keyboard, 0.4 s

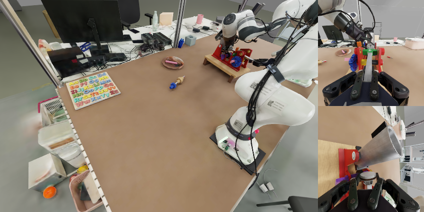R 634 488 1096, 52 71 48, 60 -70 39, 55. L 750 496 922, -50 32 80, 85 -2 53, 23. Camera 669, 5 76 65, 100 -7 0

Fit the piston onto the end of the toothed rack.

R> w1 z23 L> a1 w1 x23
